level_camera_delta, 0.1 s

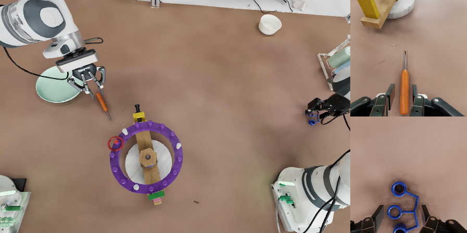R 715 692 330, 0 100 0, 96 0 -28, 65. L -240 645 357, 29 82 -50, -86 0 -50, 32. Camera 706, 10 92 39, 99 -10 0

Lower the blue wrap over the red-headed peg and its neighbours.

R497499497500500501499 L500500500
